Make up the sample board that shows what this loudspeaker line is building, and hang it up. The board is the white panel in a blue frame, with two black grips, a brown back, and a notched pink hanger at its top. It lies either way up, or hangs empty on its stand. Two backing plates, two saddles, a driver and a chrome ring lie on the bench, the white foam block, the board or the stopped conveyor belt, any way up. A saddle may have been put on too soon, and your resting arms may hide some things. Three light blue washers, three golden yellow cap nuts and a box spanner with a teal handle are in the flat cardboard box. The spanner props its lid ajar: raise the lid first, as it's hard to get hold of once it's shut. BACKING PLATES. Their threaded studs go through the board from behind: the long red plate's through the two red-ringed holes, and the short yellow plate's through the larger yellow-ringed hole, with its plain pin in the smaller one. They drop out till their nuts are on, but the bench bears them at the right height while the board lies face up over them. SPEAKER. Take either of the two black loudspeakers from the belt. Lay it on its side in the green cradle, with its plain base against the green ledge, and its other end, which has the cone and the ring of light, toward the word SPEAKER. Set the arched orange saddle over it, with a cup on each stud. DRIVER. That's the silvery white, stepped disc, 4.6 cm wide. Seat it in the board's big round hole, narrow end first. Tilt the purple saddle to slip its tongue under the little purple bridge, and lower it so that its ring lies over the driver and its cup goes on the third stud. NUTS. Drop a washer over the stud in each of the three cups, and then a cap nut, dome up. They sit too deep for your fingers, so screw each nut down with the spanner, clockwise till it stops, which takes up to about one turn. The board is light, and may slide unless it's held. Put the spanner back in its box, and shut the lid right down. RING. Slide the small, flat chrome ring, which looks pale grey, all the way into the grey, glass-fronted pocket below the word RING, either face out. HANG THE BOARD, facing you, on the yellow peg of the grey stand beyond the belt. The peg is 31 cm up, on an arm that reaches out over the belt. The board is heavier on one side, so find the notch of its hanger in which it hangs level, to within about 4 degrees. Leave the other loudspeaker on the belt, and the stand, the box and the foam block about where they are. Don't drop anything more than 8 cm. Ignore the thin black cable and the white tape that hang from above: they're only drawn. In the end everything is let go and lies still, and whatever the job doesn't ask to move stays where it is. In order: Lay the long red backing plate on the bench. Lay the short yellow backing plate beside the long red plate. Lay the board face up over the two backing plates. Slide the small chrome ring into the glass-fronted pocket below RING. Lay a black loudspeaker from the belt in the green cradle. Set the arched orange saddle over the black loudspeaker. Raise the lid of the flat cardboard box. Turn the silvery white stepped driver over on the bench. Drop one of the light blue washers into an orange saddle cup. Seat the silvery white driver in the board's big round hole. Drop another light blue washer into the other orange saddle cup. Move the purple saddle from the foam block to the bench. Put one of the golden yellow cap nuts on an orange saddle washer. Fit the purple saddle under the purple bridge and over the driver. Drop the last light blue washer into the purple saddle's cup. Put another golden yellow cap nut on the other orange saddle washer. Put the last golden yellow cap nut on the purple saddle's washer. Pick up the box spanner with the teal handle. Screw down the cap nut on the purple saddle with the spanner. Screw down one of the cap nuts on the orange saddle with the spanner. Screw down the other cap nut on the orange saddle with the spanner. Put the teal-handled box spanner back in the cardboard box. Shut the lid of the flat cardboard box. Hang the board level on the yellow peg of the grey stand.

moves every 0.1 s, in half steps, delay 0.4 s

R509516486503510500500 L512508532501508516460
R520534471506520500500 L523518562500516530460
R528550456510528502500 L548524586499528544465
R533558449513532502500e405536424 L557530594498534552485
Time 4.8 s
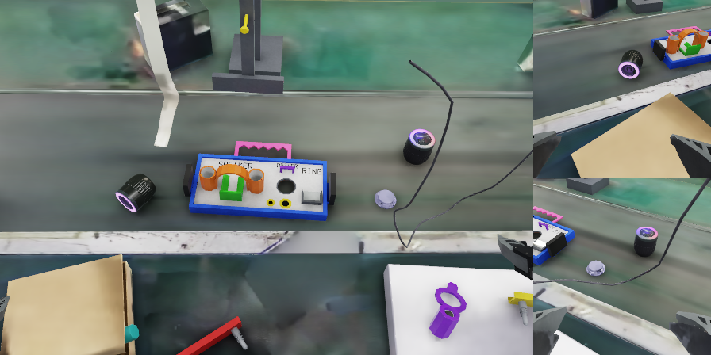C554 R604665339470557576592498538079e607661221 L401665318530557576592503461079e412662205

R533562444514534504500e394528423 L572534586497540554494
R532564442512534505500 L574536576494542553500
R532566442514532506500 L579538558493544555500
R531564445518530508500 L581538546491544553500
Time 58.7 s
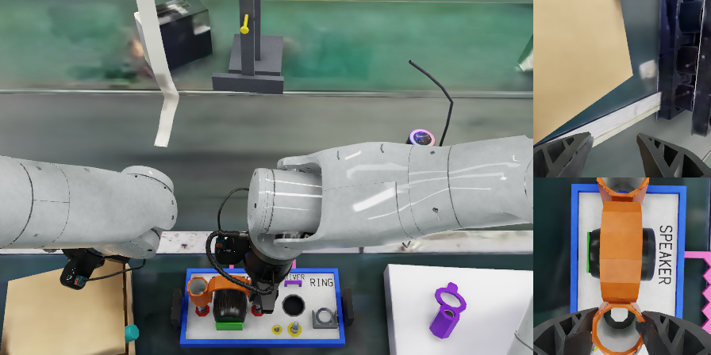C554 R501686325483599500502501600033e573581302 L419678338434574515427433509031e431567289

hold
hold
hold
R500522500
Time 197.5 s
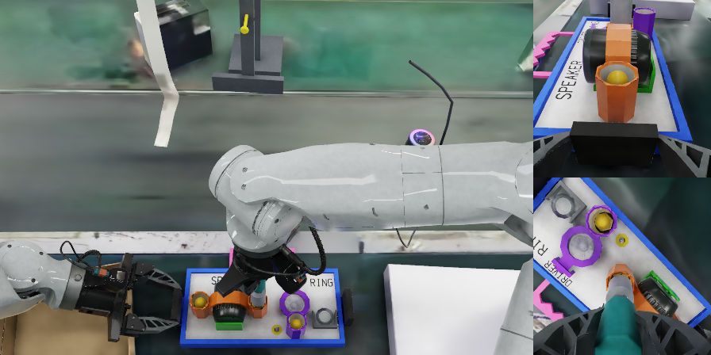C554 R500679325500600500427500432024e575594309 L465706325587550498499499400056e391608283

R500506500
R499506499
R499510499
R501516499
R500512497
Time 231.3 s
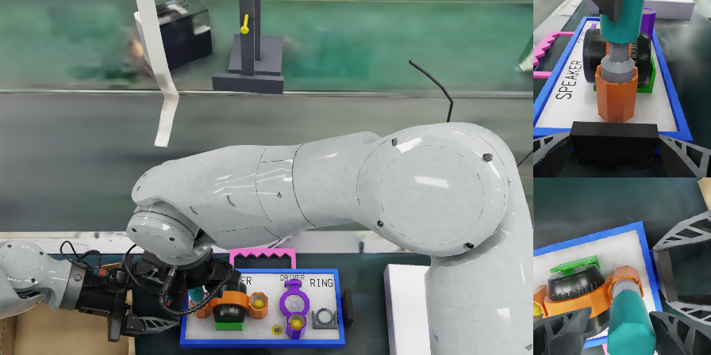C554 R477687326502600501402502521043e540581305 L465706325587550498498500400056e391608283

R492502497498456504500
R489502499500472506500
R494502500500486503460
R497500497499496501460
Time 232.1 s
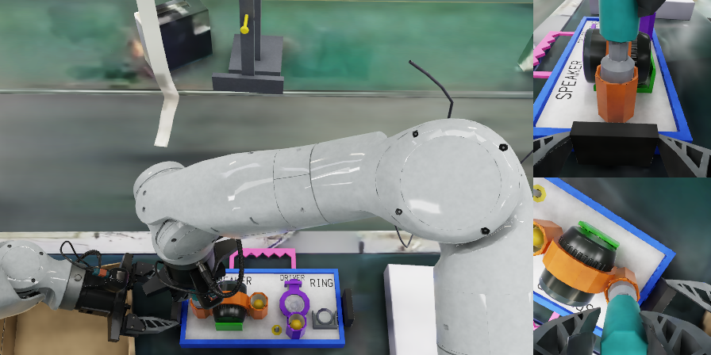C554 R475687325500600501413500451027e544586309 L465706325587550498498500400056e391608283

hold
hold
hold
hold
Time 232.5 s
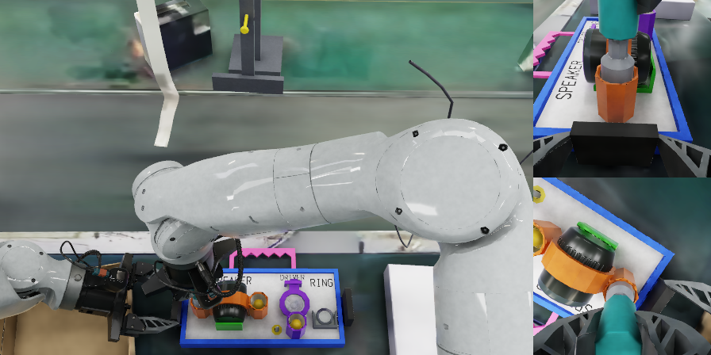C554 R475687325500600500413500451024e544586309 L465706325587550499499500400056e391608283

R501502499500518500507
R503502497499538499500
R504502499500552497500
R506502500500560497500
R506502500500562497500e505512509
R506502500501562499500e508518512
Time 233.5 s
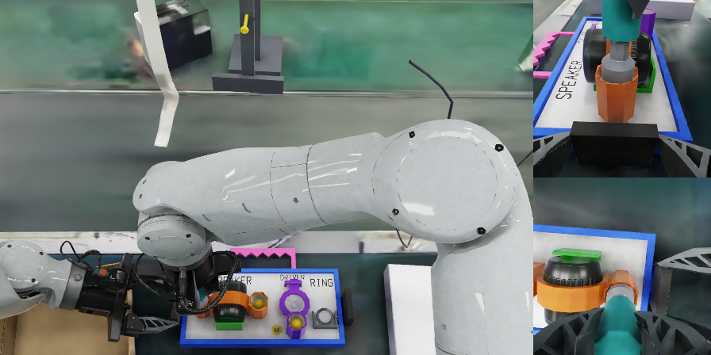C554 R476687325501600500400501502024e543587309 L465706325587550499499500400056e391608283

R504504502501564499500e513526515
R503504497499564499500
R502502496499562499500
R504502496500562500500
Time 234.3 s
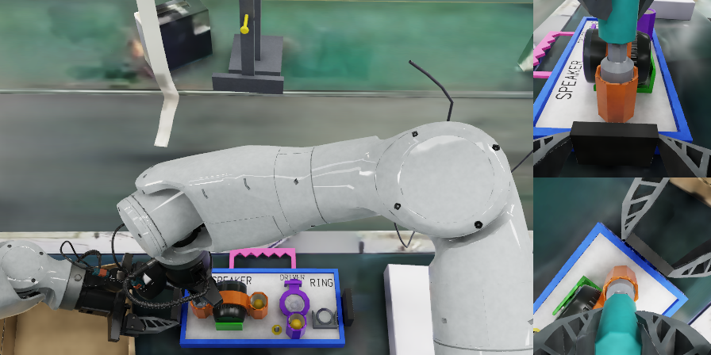C554 R476688326502600501443501582024e545592312 L465706325587550499499500400056e391608283

R499502501500532500500e475458474
R496500501501522501500e483476483
R496500501501510501500
hold
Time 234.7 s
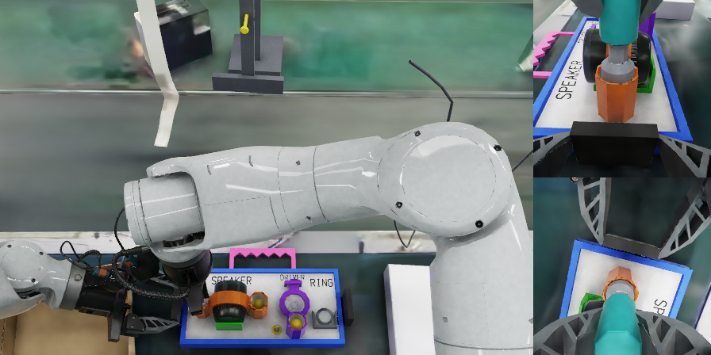C554 R476688325501600500483501598024e545592312 L465706325587550499499500400056e391608283

hold
hold
R501500501500514500500
R501500501500528500500
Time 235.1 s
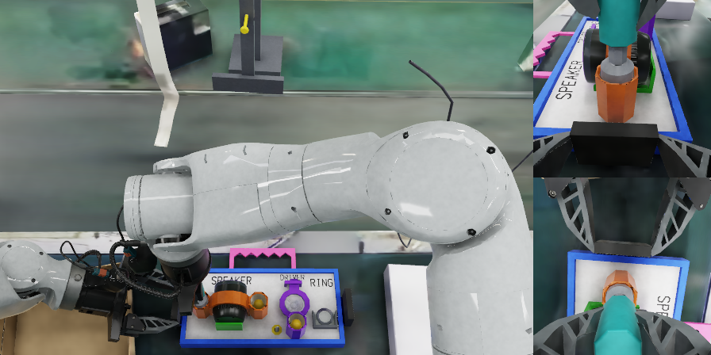C554 R476688325500600500496500600025e542587309 L465706325587550499499500400056e391608283

R501500501501530499500e480474480
R501500501501530499500e470466473
R501500501501522499500
R503500503501516499507
R501500501501508499500e481482482
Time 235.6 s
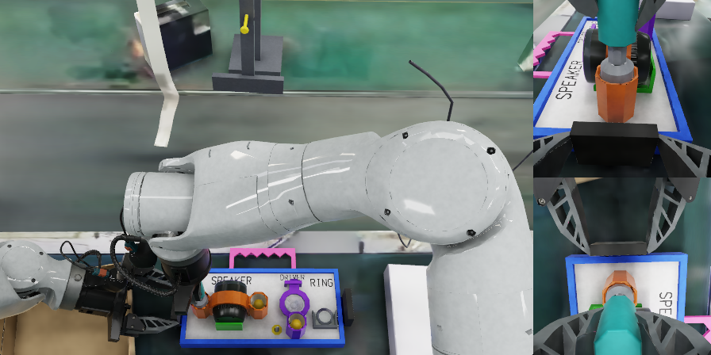C554 R476688325500600499509501600025e542586308 L465706325587550499499500400056e391608283

Re484486485
hold
hold
hold
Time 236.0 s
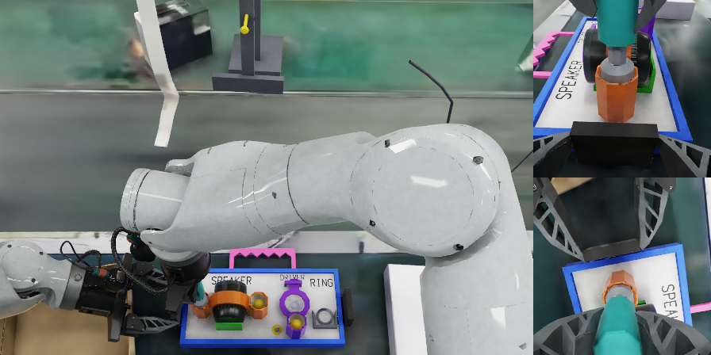C554 R475688325500600500523500597025e538582305 L465706325587550499499500400056e391608283

hold
R501500501500500500519
R501500501500500500519
R500500500500500500513
hold
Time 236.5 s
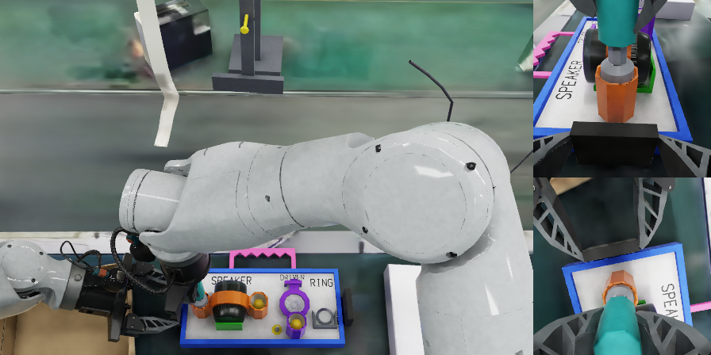C554 R475688325500600500524500597025e536580303 L465706325587550499499500400056e391608283

hold
hold
hold
R503498500499474499500
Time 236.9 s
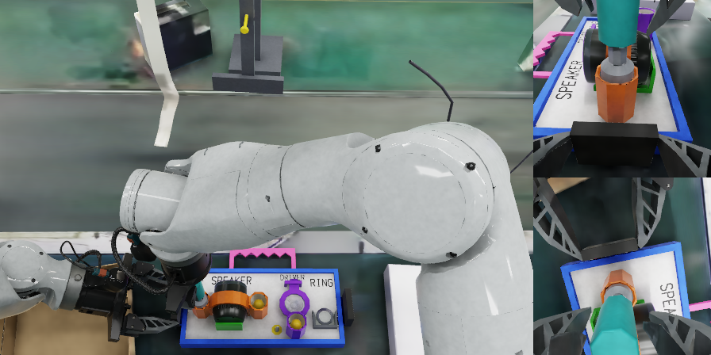C554 R476688325501600500524499597044e536580303 L465706325587550499499500400056e391608283

R506496497497448497500
R506498492495430497500
R509498492495420497500e490484485
R509498495495412497500e484478479
R512496505500412494500
R504500504499414499500
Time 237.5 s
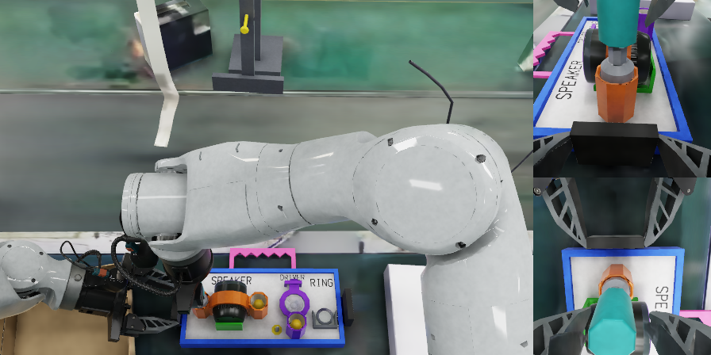C554 R477687326503600501498499600044e538582305 L465706325587550499499500400056e391608283

R500500503497414500500e509506508
R499500501499414501500e519514515
R492502494496416504500
R495502491493414501500
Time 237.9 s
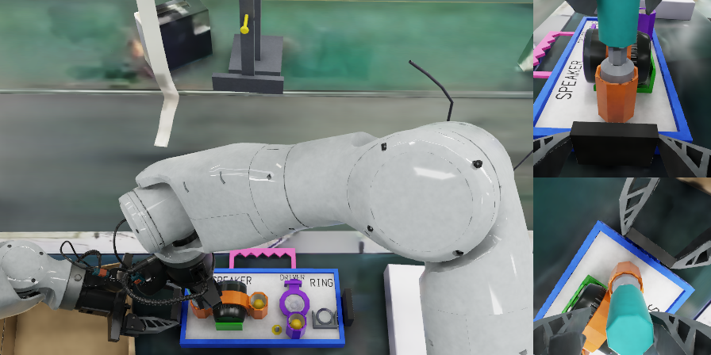C554 R478687325504600500439502579044e537580303 L465706325587550499499500400056e391608283

R497500494494414500500
R500500497497416500500e524524521
R499500496496414501500e531530526
R496504490494426503500
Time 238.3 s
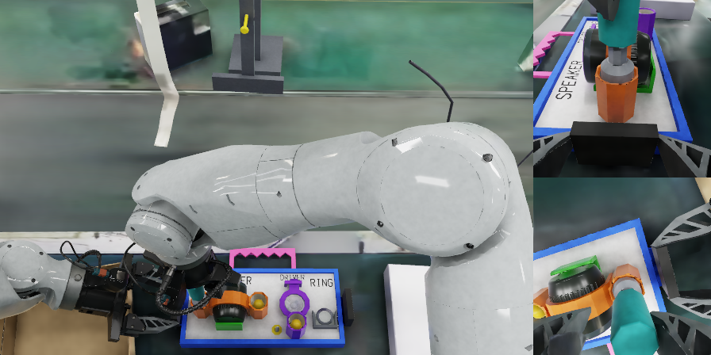C554 R477687326503600501404502526044e540581305 L465706325587550499499500400056e391608283

R495502494497436503500
R492502497498454504500
R486502499498470504500e516528518
R490502498498486504460e512522513
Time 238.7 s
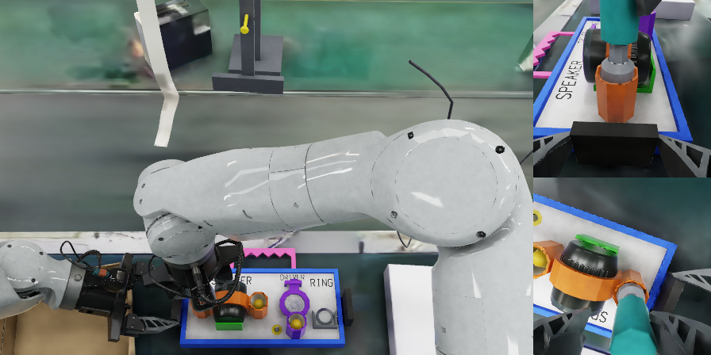C554 R477687326503600501407503464044e543585308 L465706325587550499499500400056e391608283

R495502497497496503460
R499500499500500500470
R500500500500500500476
R501500501500500500476
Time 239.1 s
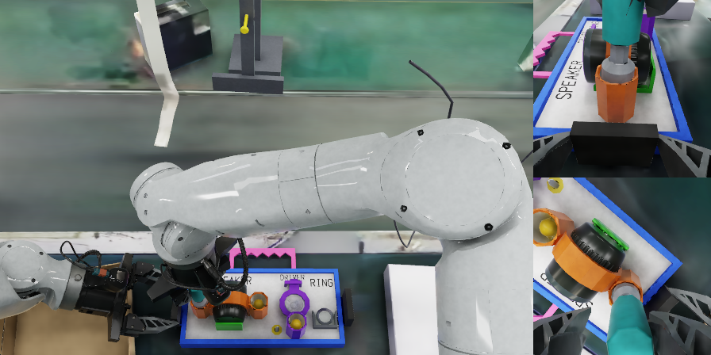C554 R476687326502600501421502439044e545588310 L465706325587550499499500400056e391608283

R501500501500500500476
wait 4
R501502499501520499507
R504502499500540497500
R506502497500554497500
R507502499500564497500
R506502500500568497507e503510506
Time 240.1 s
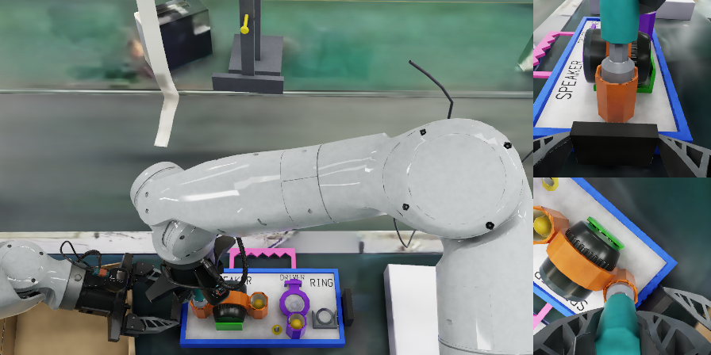C554 R475687325500600500422500438025e546589311 L465706325587550499499500400056e391608283

R505502503503568497500e506518510
R503502503501568499500
R501502501500566500500
R501502501501566499500
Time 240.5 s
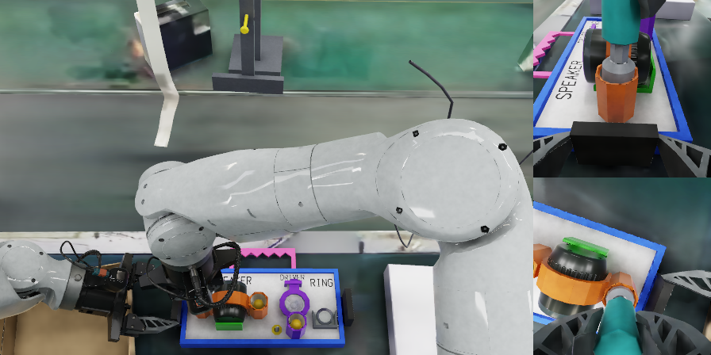C554 R476687324501600499403501477026e544587309 L465706325587550499499500400056e391608283

R503502503501568499500
R503502503501568499500e508522512
R504502504503568497507e512528516
R506502500501570499500
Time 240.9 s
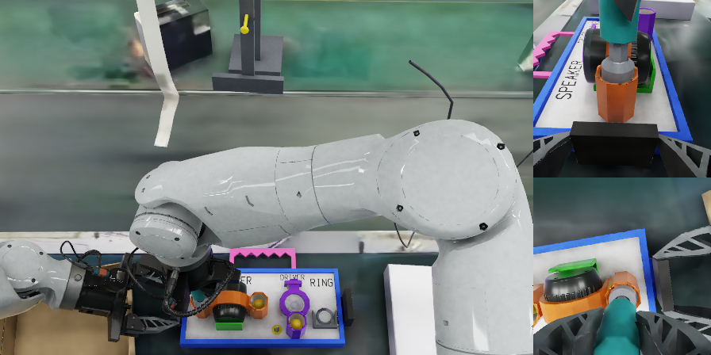C554 R476688325501600499404501526026e545590311 L465706325587550499499500400056e391608283

R503502497500568500500
R502502496500566500500
R504502496499568499500
R499502496499560501500
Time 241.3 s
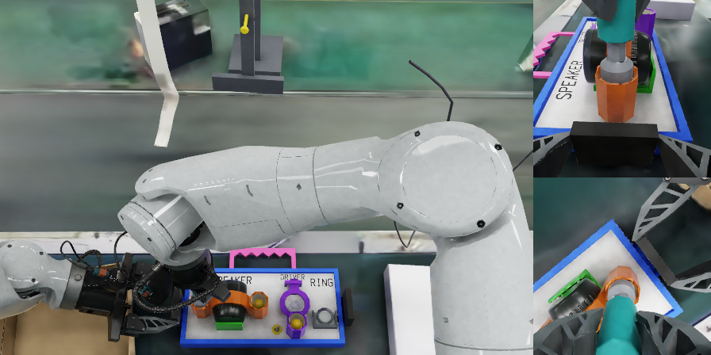C554 R477688326502600501428501570026e546593313 L465706325587550499499500400056e391608283

R497502497500550500500
R498500504504536499500e468448470
R498500507504524502500
R498500507503512500500
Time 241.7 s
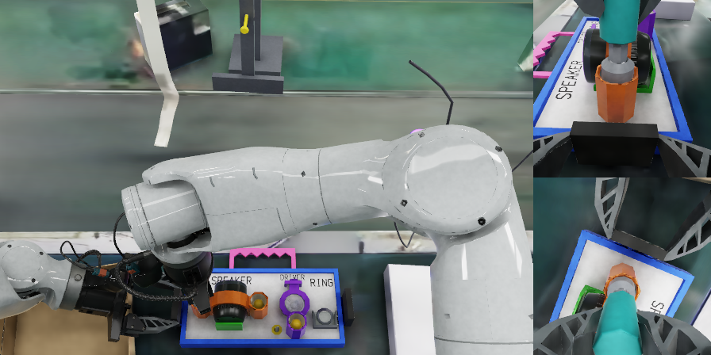C554 R477688325502600499470501595027e547595314 L465706325587550499499500400056e391608283

Re492492494
hold
hold
hold
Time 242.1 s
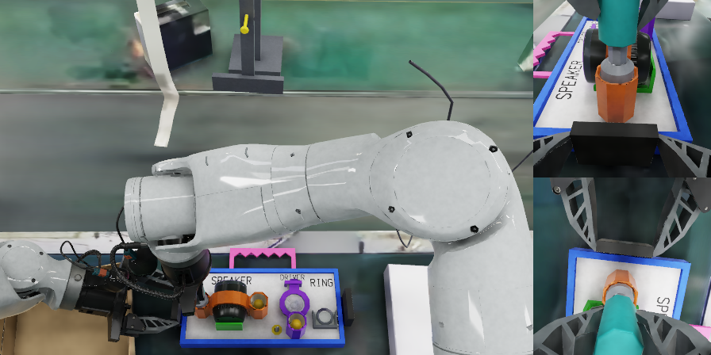C554 R476688325500600500493500600026e543589310 L465706325587550499499500400056e391608283

hold
R500500500501512501500
R500500500501526501500
R501498501500530500500e481474479
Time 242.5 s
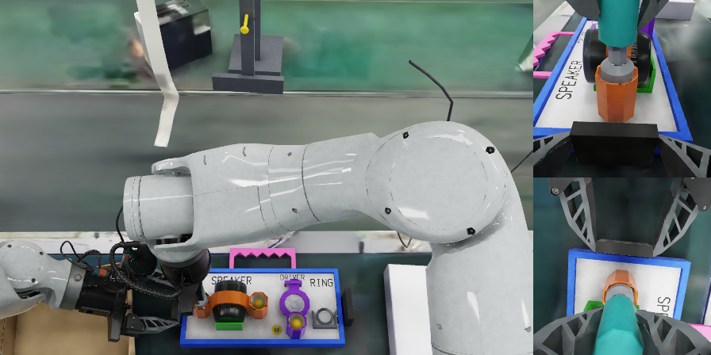C554 R476688325501600500494500600026e542588309 L465706325587550499499500400056e391608283

R501498501501530499500e472466471
R503498503503522497507
R503498503501514499500
R501500501500508500500e481482482
Re484484485
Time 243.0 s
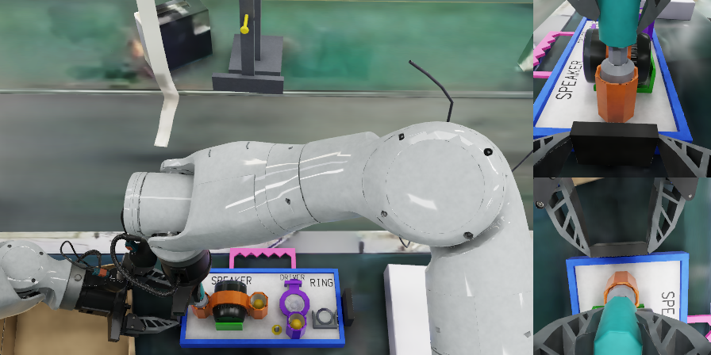C554 R475688325500600499512501599025e541585308 L465706325587550499499500400056e391608283

hold
hold
hold
R500498500500486500490
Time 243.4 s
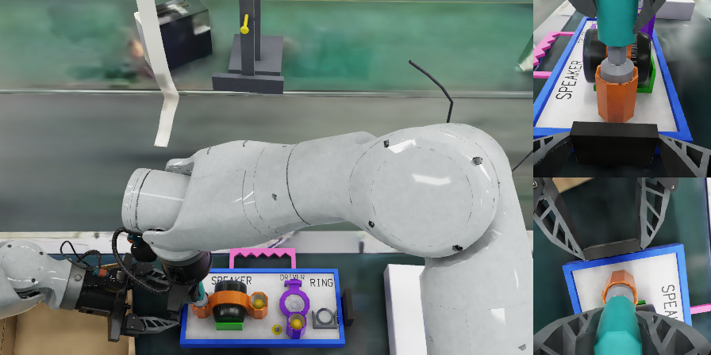C554 R476688325500600500521500598025e538582305 L465706325587550499499500400056e391608283

R500498500500472500490
R500492500500482500490e491486487 L500500500500500500515
R500486500e480472472 L500500500500500500515
R501468501 L484480501500500500520
R499456501 L469458501500500500508
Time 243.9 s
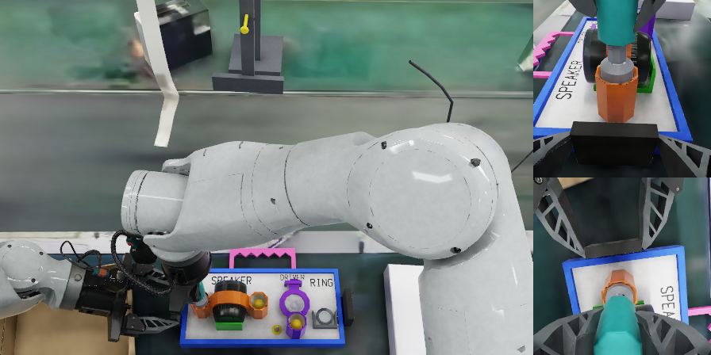C554 R476688325500600500514500599025e537581304 L465706325587550499499500400056e391608283

R499446501 L464446505
R496442501e491458457 L466444504
R496446501e483458451 L480466505
R500452506 L494486503e492504483
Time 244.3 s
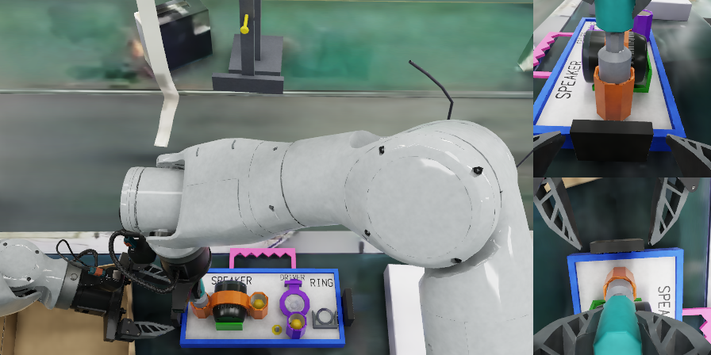C554 R476684325501600500509500600025e536577300 L463703325586550498498499400074e390607281

R500474506 L500498500e495508491
R497490500 L503498500
R497498497e495494491
R497498497
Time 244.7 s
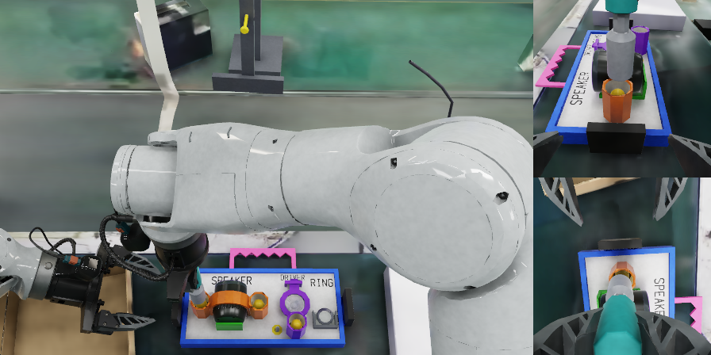C554 R476674325501600500509500600025e535571295 L457695325586550498498499400076e388604274

hold
hold
hold
R478504496501498513490 L478476496500500508460
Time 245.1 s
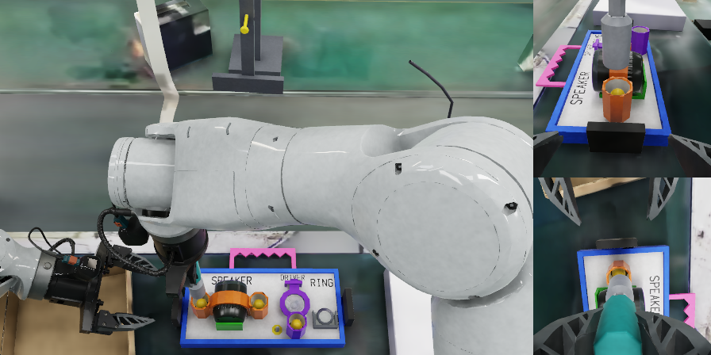C554 R476672326501600500510500600025e535570293 L457695325586550498499499400076e387604273

R458512495500498524490 L454452493498498515460
R448518493500498533490 L432432493499498520460
R441520491498498537490e523512520 L420426491499498525460
R440520487498496537490e524518527 L408430491500496530470
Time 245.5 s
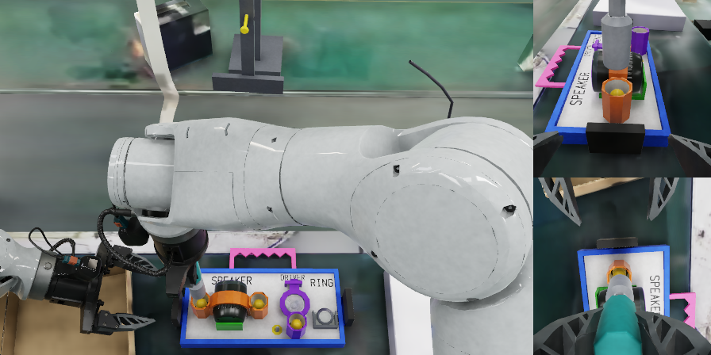C554 R475672325499600501509500600025e535570293 L456695325586551498498499400069e387603272

R440522489499496535490 L403436487500494530488e530430446
R439524485499498538490 L399442486497494530500e528444451
R439524485499498538490 L397444490498494531500
R441524485498496537490 L396446491500494533500
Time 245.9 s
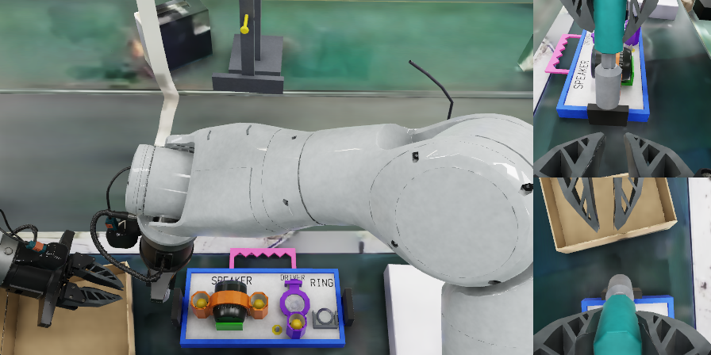C554 R463675325475597501507501600025e539571296 L443682323577563497499497400006e390590263

R438522488498496537490e521560548 L395448487500494533500
R438524488498498537490e518568551 L392450487498494534500
R437524484498498540490 L392450487498492534500
R439524482499498538490 L395450487500492533500
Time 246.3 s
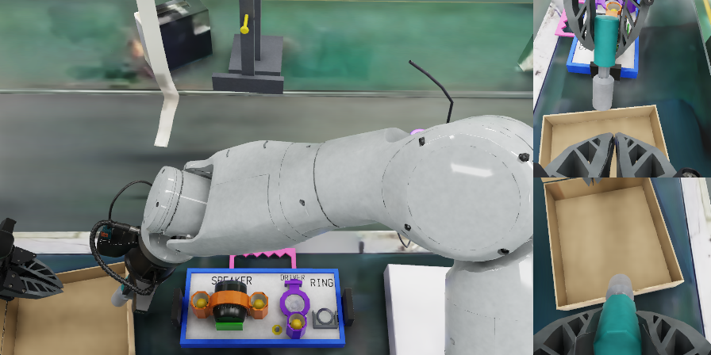C554 R450678323449586502505501600025e543577302 L423671319562578498503495400000e397578255

R441526485499498535490 L393450485500492533500
R440528487499498535490 L392452484500494533500
R440528489499498535490e488596532 L392454484500494533500
R458548492499500525490e490596525 L389462484501492534500
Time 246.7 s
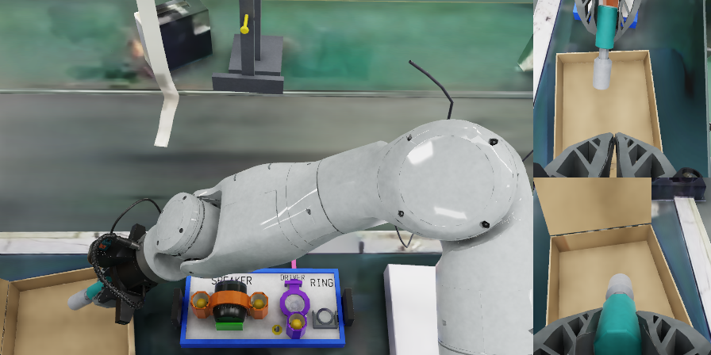C554 R436681322427568501502500600025e545590311 L403661316543590498508494401000e404570251

R474562491496502517490 L386470484501492534500
R489572494497500505490 L400486484500494530500
R497572494 L412498485500494527500
R500554497 L451500490501496516500
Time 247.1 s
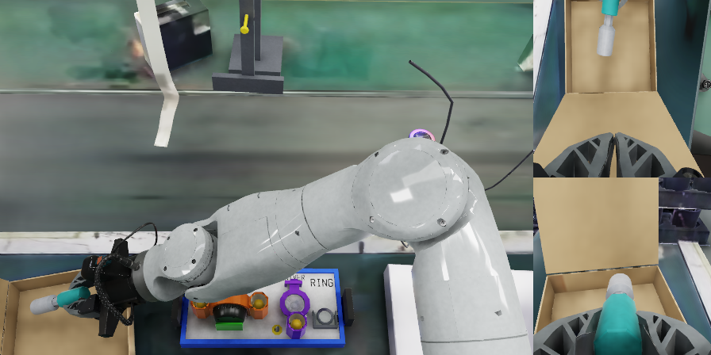C554 R424686321412548501500499600025e543604316 L381653313521598499513496401000e408567249

R500540497e503542503 L485498495
R499520499e508528503 L497496500e511492509
R500506500 Le509494510
L497500497
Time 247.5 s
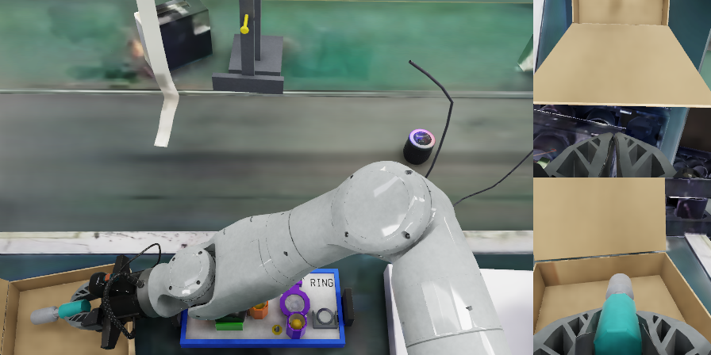C554 R422698320410544501501500600025e540616318 L363651310501600499517499402000e410565250

hold
hold
hold
hold
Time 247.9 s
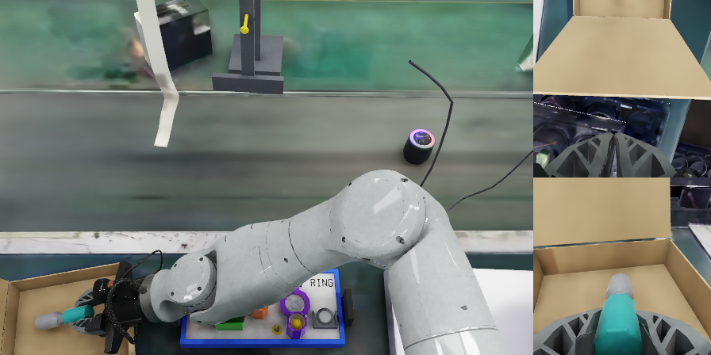C554 R422702320410544500501500600025e540621318 L362651310500600499518499402000e411564251

hold
R500500500500500500518
R500500500500500500518
R500500500500500500514
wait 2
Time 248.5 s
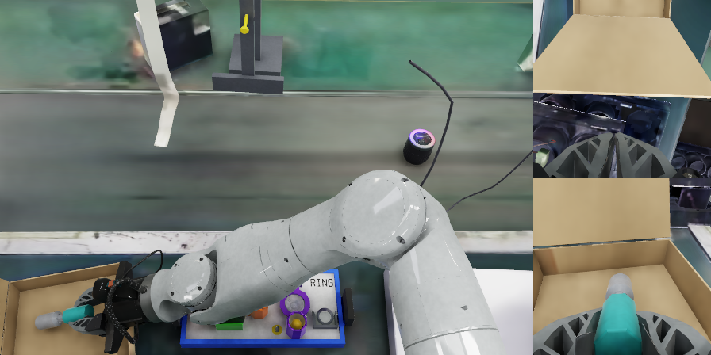C554 R422702320410544500501500600026e540621318 L361651310499600499518500402000e411564251

hold
hold
R518476500
R534452499
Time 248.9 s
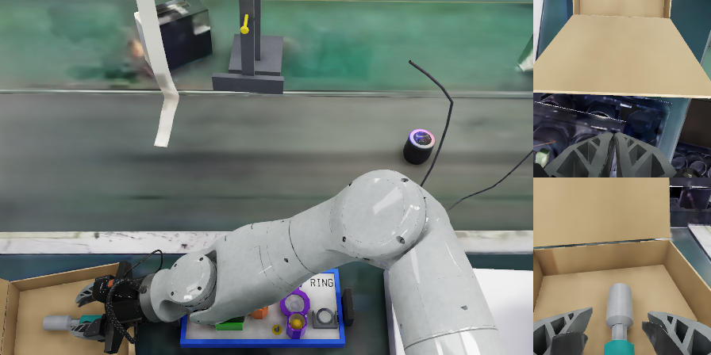C554 R422702320410544500501500600042e540620318 L361651310499600499518500402000e411564251

R544438504
R544436504
R527460503e543480500
R508484500e520500501
hold
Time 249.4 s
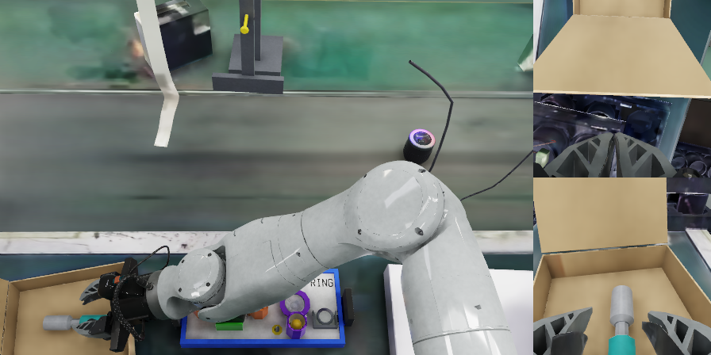C554 R426696319410544500501501600042e545616319 L361651310499600499518500402000e411564251

hold
hold
hold
R533486500499500493537 L534500505
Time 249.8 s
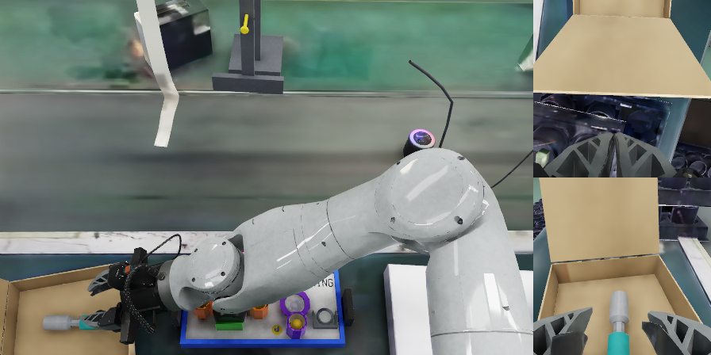C554 R431689320410544501501500600042e552612319 L361651310499600499518500402000e411564251

R565472504501500486537 L566498511
R594462510501500480524 L565540509
R610464509501500477506e597444470 L546582507
R620472511503500476500e603456465 L543582500
R618478510501502477500 L543560500e487508504
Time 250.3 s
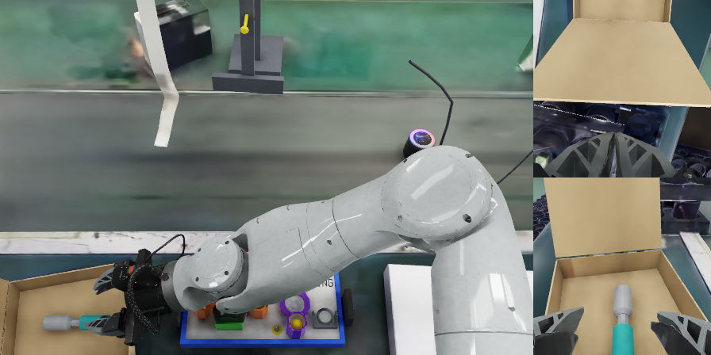C554 R435688319412547500501501600063e555609318 L365650310499600499519500402000e413563251

R620486508500502476500 L563512508e506496489
R620492508501500475500 L587476516
R620496511501500475500e582484448 L602460521
R621498510501502475500e585498445 L609466520
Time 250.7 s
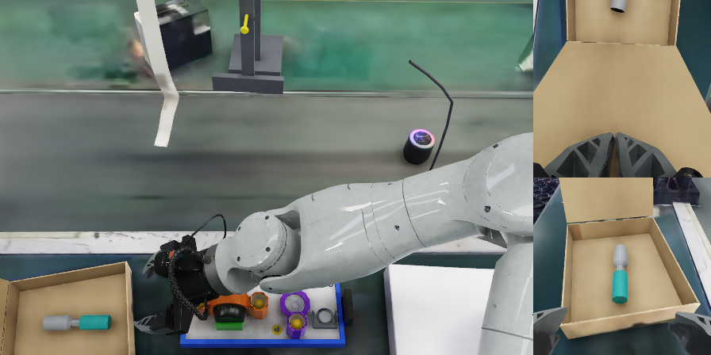C554 R457683320421561500500501600078e572598312 L375663312499600500519500402000e415562251

R618496510501502477500 L616482519
R619496507500502476500 L618496521e520490495
R620498511501502475500 L618516521e508496506
R620500511501502475500e560510441 L618528521
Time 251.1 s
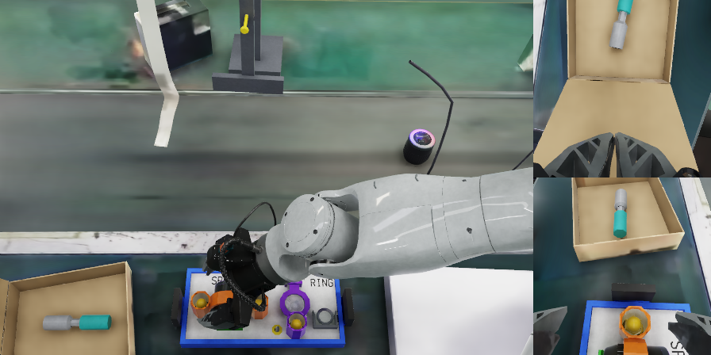C554 R482683321434575500500501600078e587591302 L392659315500600500519500402000e419559249

R621506510500502476500e560522444 L611546516
R614508508500502479500 L604558514
R616518507500502476500 L593574511e491512565
R616526507500502476500 L585584508e484520578
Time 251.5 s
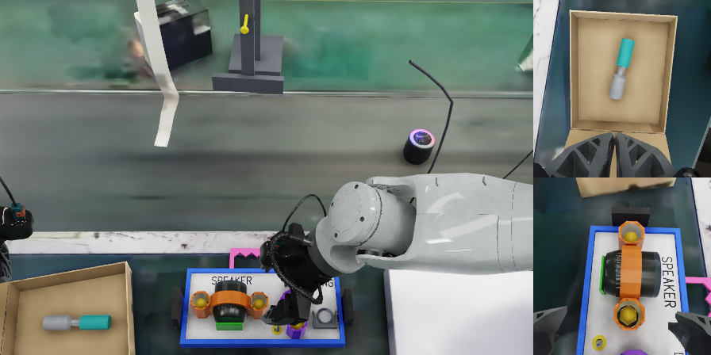C554 R506684322449586500500501600078e599589291 L415660320500600500520500402000e424557250

R602534506501502480500e533528468 L576596504
R586536506501504483500e530532476 L565604501
R544522501498504491500 L546600497
R516508499 L533592495e481548581
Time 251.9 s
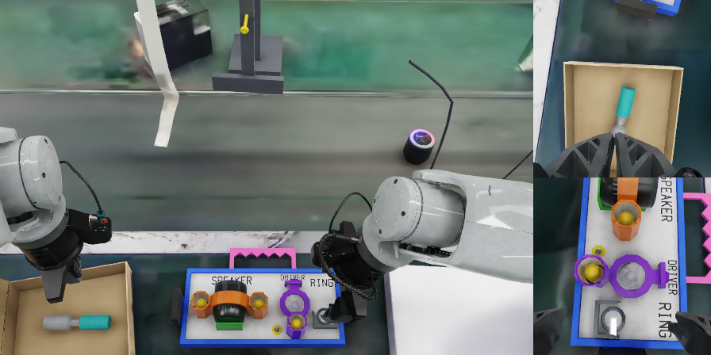C554 R530687323465594500500500600078e608592281 L434672324499600501519501402000e426558261

L520574495e478546562
L516560497
L507538499
L501524499
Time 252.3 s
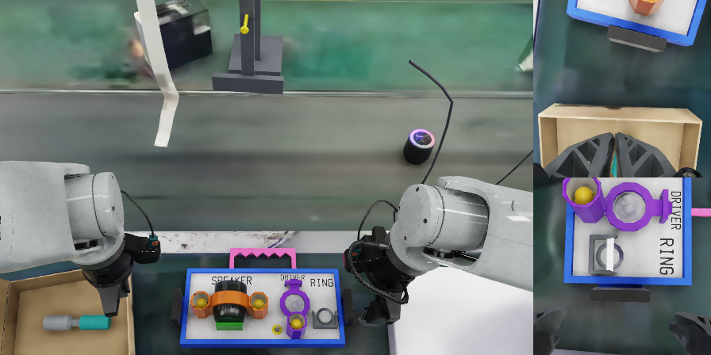C554 R544692324474597500502500600078e612595277 L445691326499600501519501402000e425564279

L500486503
L501454501
L500436506
L497436503e489476448
